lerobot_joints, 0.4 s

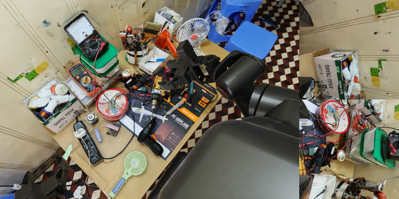R joints 23 -13 -26 -155 -7 79 37, 357 -308 204, 74 25 -63, 25 -96 -9, 94. L joints 14 20 2 -135 14 49 -8, 481 217 195, 88 -26 -40, -30 -95 -5, 88. Camera 160 28 856, 24 -31 -92, -80 -60 0
{"right_j1.pos": 23.0, "right_j2.pos": -13.2, "right_j3.pos": -26.5, "right_j4.pos": -154.8, "right_j5.pos": -7.3, "right_j6.pos": 78.8, "right_j7.pos": 37.2, "right_grip.pos": 100, "left_j1.pos": 13.8, "left_j2.pos": 19.8, "left_j3.pos": 2.5, "left_j4.pos": -135.2, "left_j5.pos": 13.8, "left_j6.pos": 48.7, "left_j7.pos": -7.9, "left_grip.pos": 94}

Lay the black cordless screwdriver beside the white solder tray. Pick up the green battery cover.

{"right_j1.pos": 20.9, "right_j2.pos": -15.0, "right_j3.pos": -29.1, "right_j4.pos": -154.5, "right_j5.pos": -41.4, "right_j6.pos": 89.4, "right_j7.pos": 7.8, "right_grip.pos": 94, "left_j1.pos": 4.1, "left_j2.pos": 29.4, "left_j3.pos": -2.5, "left_j4.pos": -131.4, "left_j5.pos": 14.5, "left_j6.pos": 60.0, "left_j7.pos": -14.4, "left_grip.pos": 75}
